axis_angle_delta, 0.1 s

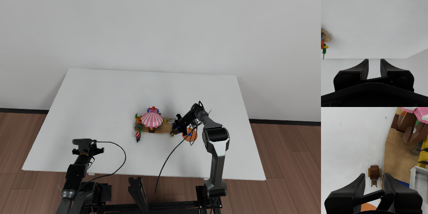R 357 -136 60, -12 48 -87, 97 25 1, 31. L 216 314 175, 80 7 -59, -7 100 2, 20. Camera -156 -22 1053, 57 -2 -82, 1 -100 3

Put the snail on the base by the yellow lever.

right position: 0.0 0.2 -0.2; rotation: 0.18 0.85 -0.49 0.5; gripper: 3.2
left rotation: -0.13 -0.99 0.00 0.1; gripper: 2.1
